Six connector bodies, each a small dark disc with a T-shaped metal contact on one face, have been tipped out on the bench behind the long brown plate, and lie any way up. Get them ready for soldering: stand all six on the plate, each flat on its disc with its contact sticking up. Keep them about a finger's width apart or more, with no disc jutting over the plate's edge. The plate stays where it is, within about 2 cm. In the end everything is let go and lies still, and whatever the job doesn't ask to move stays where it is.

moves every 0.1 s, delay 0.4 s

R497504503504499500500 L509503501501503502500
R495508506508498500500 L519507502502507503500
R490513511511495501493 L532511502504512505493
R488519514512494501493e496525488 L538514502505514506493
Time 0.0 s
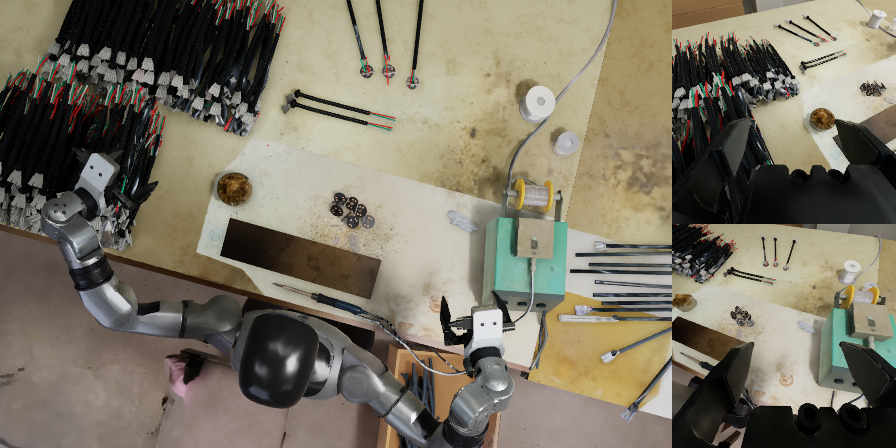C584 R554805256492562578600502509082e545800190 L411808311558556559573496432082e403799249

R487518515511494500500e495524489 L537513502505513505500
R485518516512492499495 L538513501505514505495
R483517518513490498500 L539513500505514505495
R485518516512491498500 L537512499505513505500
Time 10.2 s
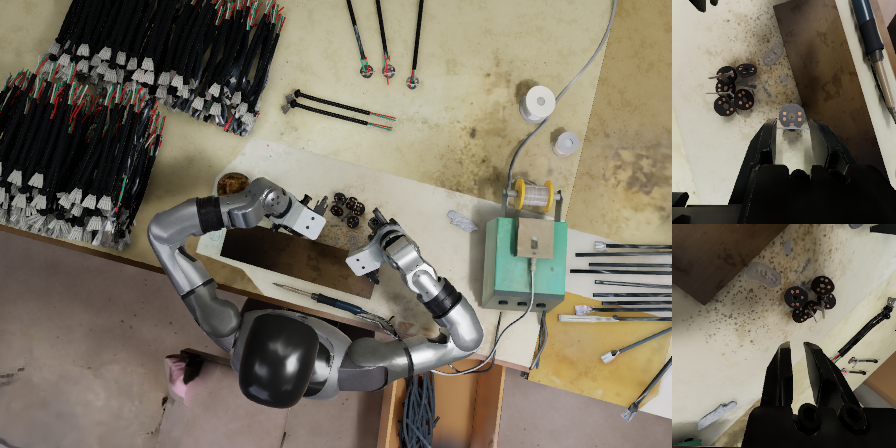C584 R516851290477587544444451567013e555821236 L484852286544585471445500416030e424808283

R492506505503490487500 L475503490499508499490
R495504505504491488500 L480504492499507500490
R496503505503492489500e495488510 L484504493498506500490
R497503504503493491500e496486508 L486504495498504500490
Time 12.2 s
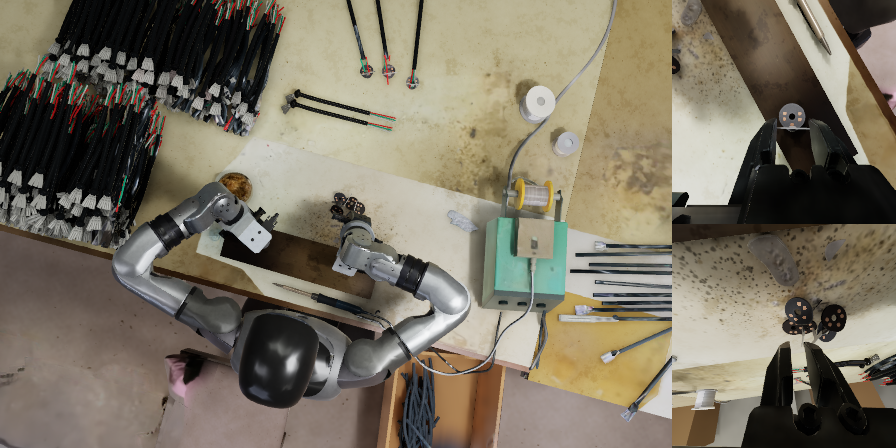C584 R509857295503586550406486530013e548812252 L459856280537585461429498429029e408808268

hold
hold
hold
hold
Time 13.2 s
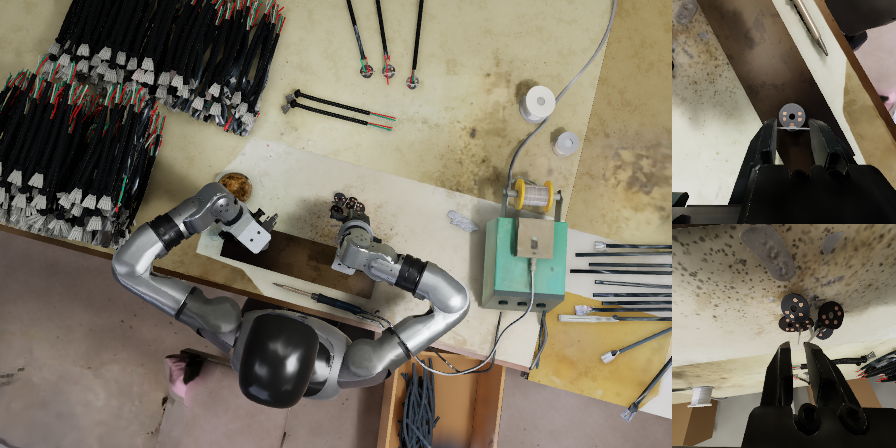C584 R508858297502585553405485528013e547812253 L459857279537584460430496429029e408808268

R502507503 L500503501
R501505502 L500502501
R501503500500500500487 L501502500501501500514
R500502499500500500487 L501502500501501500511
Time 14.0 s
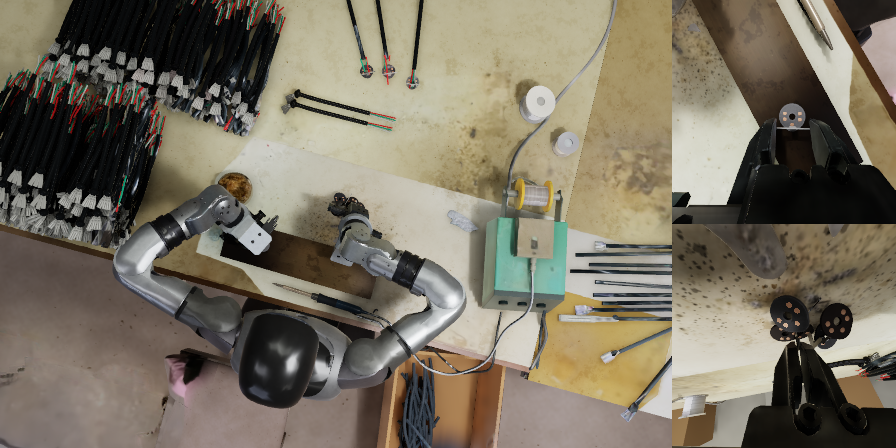C584 R508862301500583556406481528002e546816254 L459860279537584460429497429035e408809268

R500497498 L499496501
R500492498 L499492501
R500484494 L500486504504504500500
R500475493500498500500 L502480506508508500500
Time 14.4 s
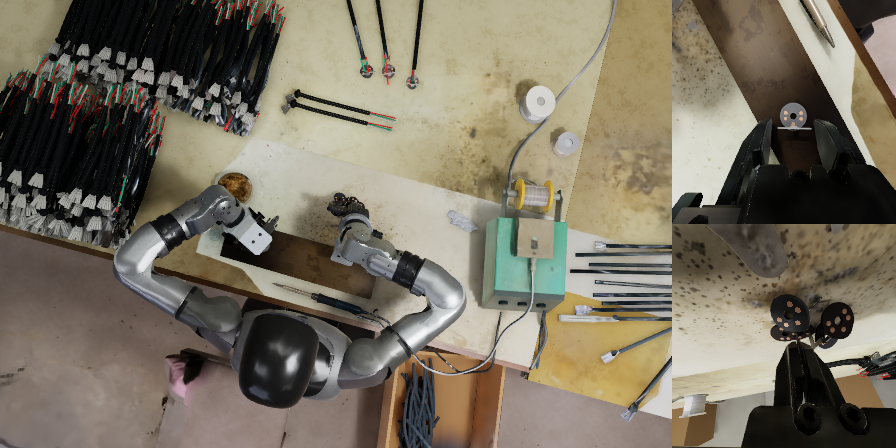C584 R508862301500582557406481528001e547816253 L459860279536584460429497430039e408809269

R499476486500495499500 L507482508512513501500
R499480481499492499500 L512485508515516502500
R499488474498489498500 L520492509517517502500
R499493471498487497500 L524496510518516502500
R497496467498484497500 L529498512518516502500
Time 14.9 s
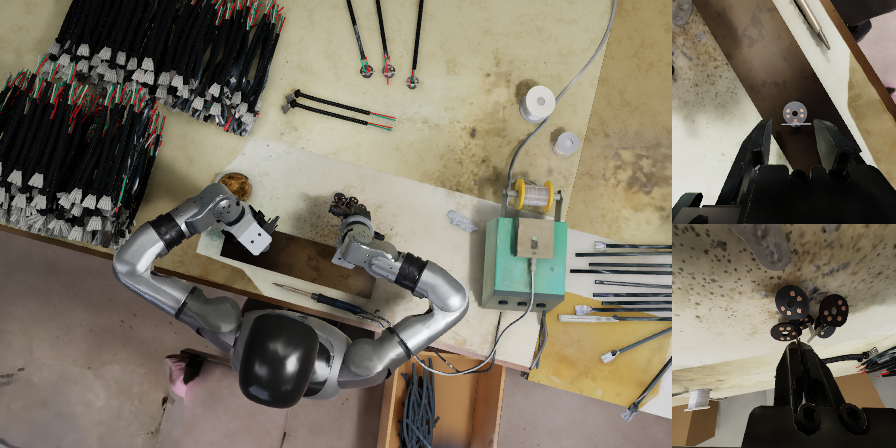C584 R509858299501583556406482528001e548813252 L459856280534586463425501434039e409808269

R498497464498482496500 L532497514518516502500
R499498462497481496500 L535497515518516502500
R499500461497480496500 L535497517518515502500e534491520
R498501463496480496500 L533498517518514502500e534489516
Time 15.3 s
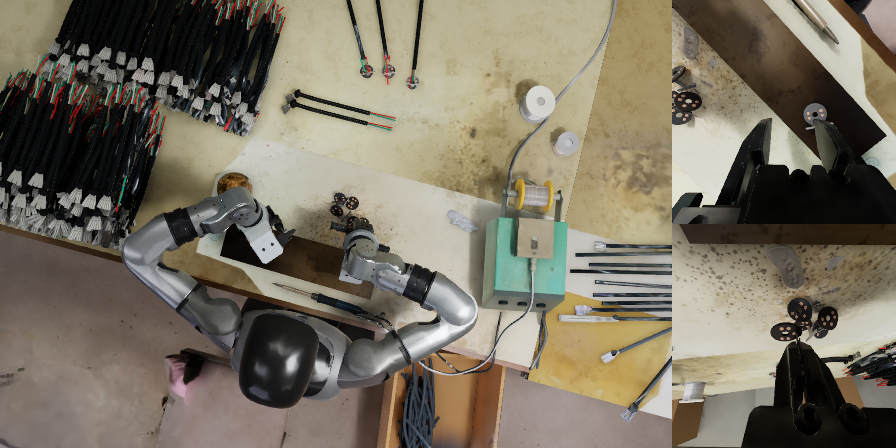C584 R509854291497584554402486517001e551809246 L466854282524593472412509454039e414808275

R498501465496480496500 L531499517517513502500
R498501477497486497500 L520500512511509501500
R499502481497488497500 L518499513512508501500
R499503484497488498500 L519498512513509501500
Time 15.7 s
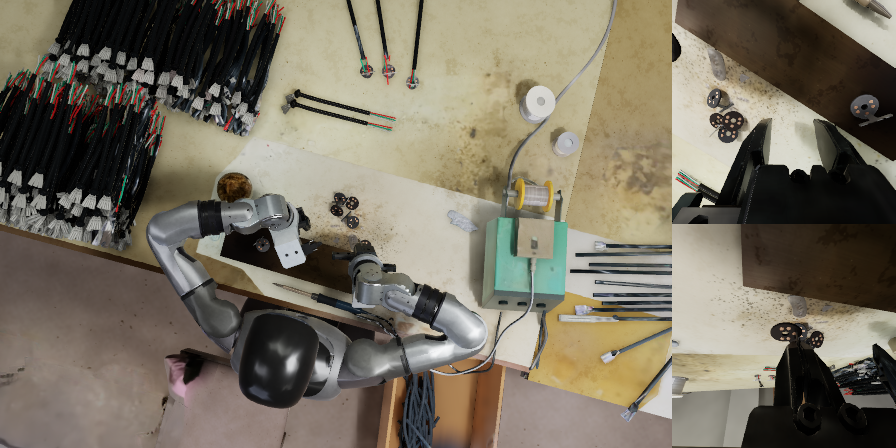C584 R510853278490585551401491496001e554805238 L479853286518598488404515478039e425808283

R501503485497489498500 L520498510512510501500
R500505490498490498500e502505496 L515498512512509500500
R500507493498492498500e502508500 L513499511511509500500e512491500
R500506496499493498500 L512498509511509500500e511490500
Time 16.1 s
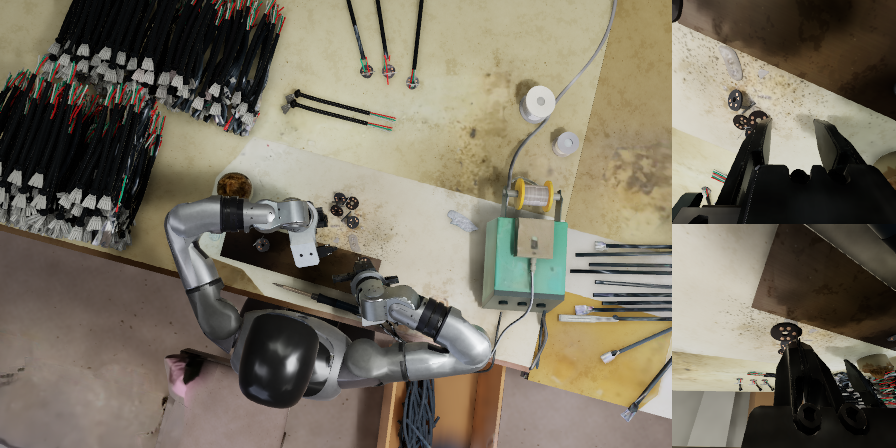C584 R509853271485587547402494480001e555803232 L486854289516599497402515491039e433806286

R502503499500495498500 L509499508509507501500
R501503498499497499500 L505499506506504500500
R501505499499497499500 L505499507508505500500
R501507500499496499500 L506499507511508500500
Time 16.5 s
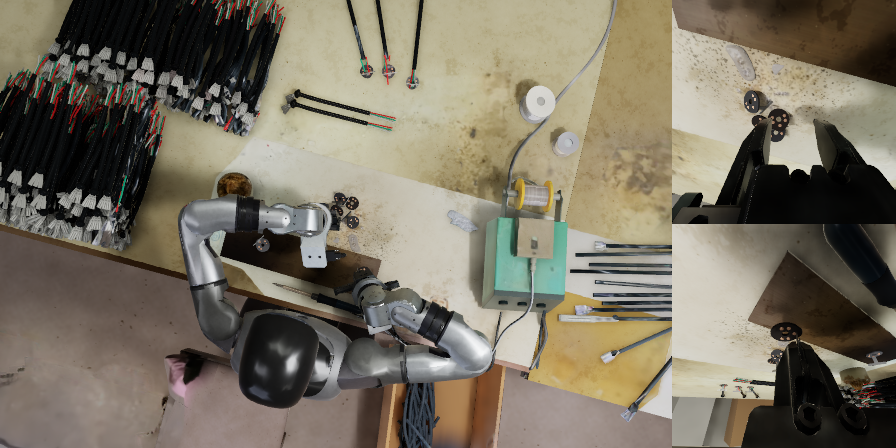C584 R509855266480589541406495467001e556804230 L492855292515598509401514508039e439805287

R501508499498495499500 L507500507512511500500
R501508499498496499500 L506499506513512500500
R501507499498497499500e501509505 L504498505513512500500
R501505499e501508504 L503497504509508500500
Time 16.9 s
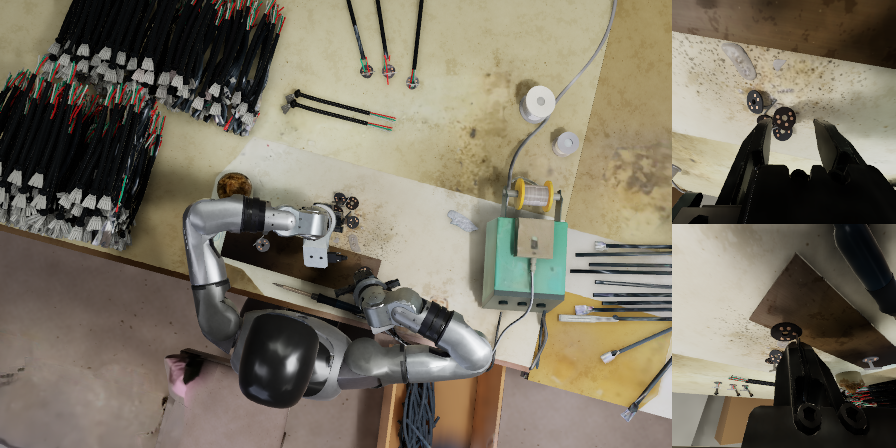C584 R509856266480589541408497462001e556804230 L494856293514598515402512517039e442804287

L502496503505504500500
R501499502 L502496503
R501501500 L502496503
L502496503
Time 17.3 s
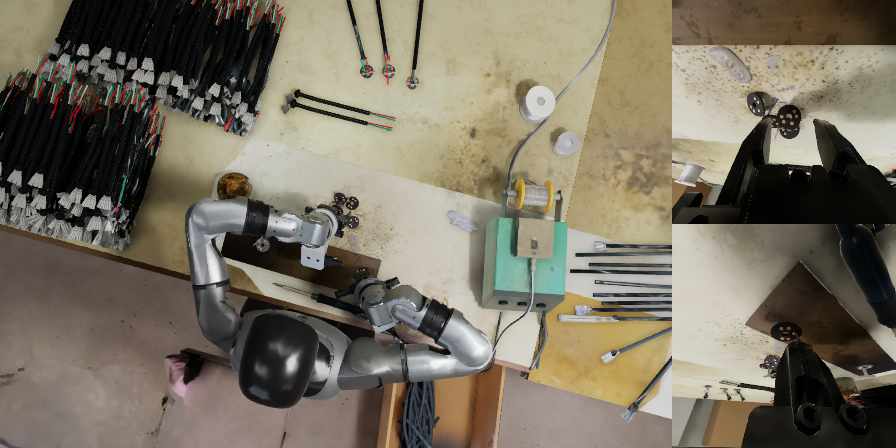C584 R509858265478590538410496456001e556806231 L495858294516596525405508531039e443804287

L502495503
L502496503
L501498502
hold
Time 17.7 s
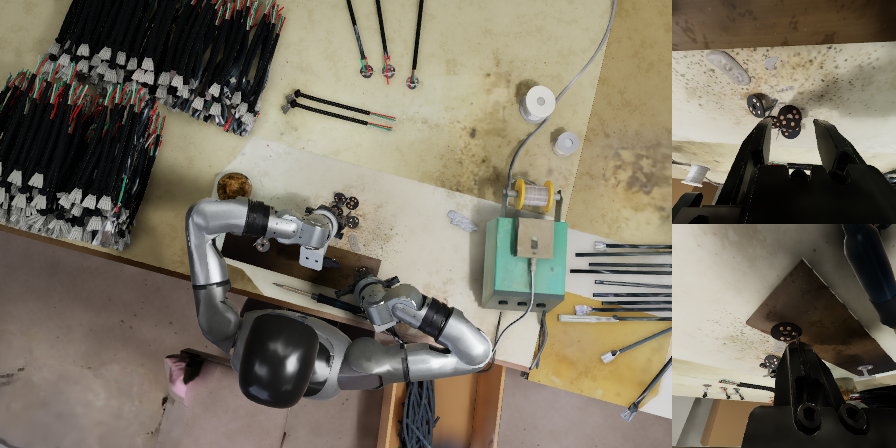C584 R509858266478590539410497456001e556807231 L495858294516595526406507533039e443804287

hold
hold
R500504501 L503505503497499500495
R500509502 L505510506494498501495
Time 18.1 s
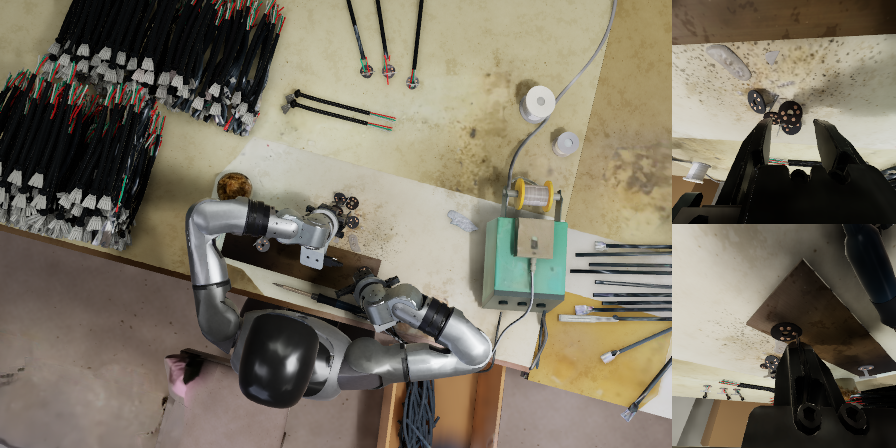C584 R509858266478590538410497456001e556807231 L495857295517595527406507533039e443804287

R499509502 L505514506494498501500
R499507502 L502514504496499501500
R499504502 L501512502
R498503501 L500511502
R498502501 L500509501
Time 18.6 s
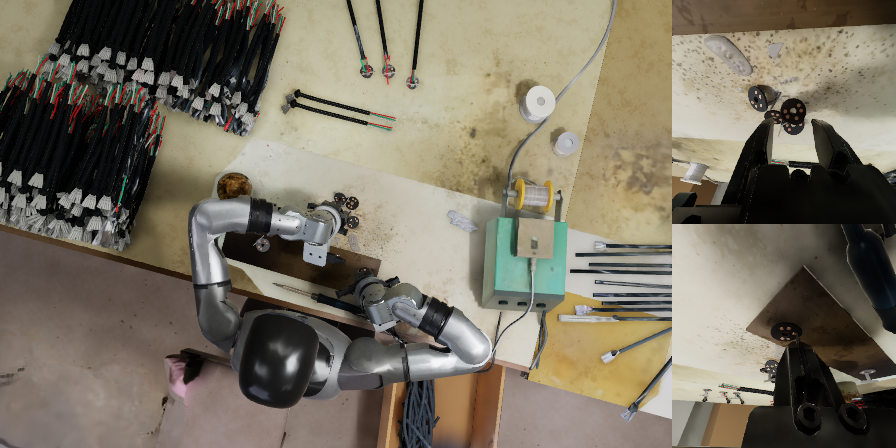C584 R509860265479590537410497457001e556808231 L497858296517595526406508533035e444804287

R498501500 L500507500
Re500508502 L500505500
Re500508502 L500504500
R498499501501499500514 L499503500500500501465
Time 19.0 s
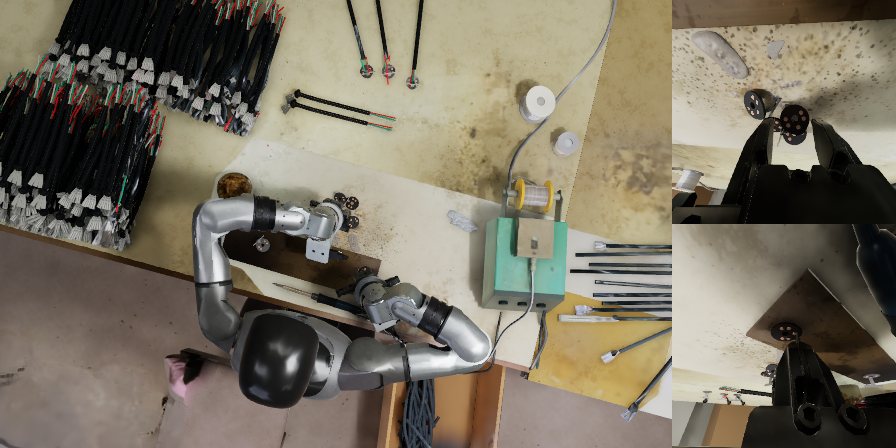C584 R510862266479590538410497457001e556810232 L498862297516596523406508532035e446806288

R499499500500499500512 L499502499499500501465
R498499500500499500508 L499502499499500501473
L499502498499500500473
L499502499499500500473
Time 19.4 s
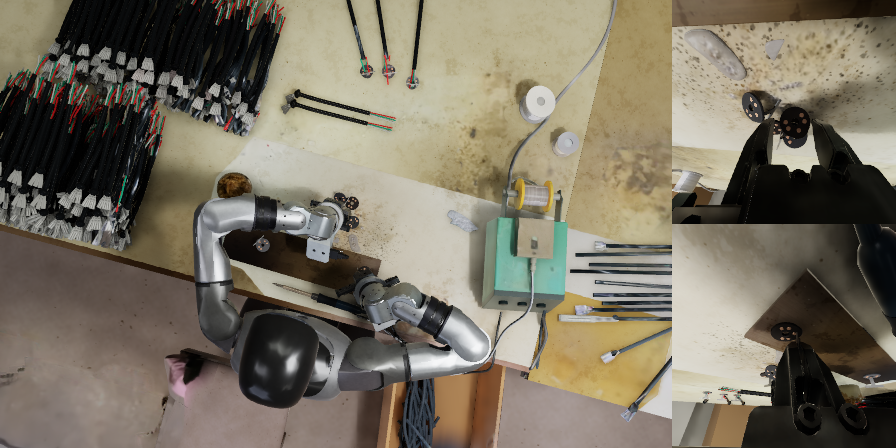C584 R509862266479590538410497457001e556812232 L498863297516596523406508532035e446807288

L499502498
R500496499 L499498499
R501493498 L499495498
R501485498497503504500 L498487497501502499490
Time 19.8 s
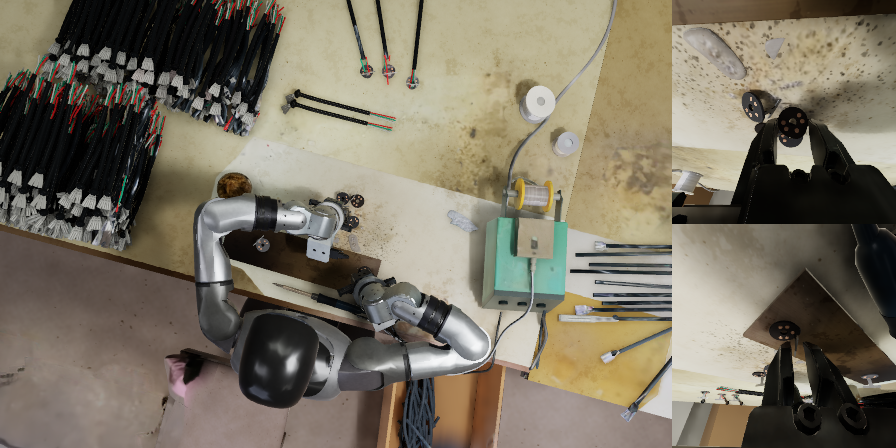C584 R509862266479590538410497456012e556812232 L498863298516596524406508532028e446807288

R500480499494505507500 L499478498503503496490
R498477503490508512500 L500475497506508491490
R495477506487509515500 L501477495508512487490
R494478511485510516500 L501481495511515484490
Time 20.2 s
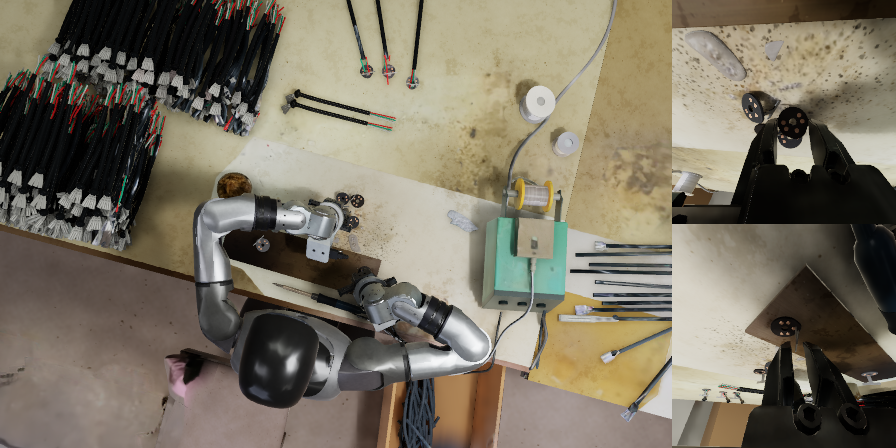C584 R509860266479590538410497457012e556811232 L497862297516596523406508532028e445807288

R493480514484511517500 L502484493512516483490
R492480517484511517500 L500485493512516484490
R492478520484512517500e495505521 L500483492512517483490
R491475522485511517500e493504523 L499482491512517483490
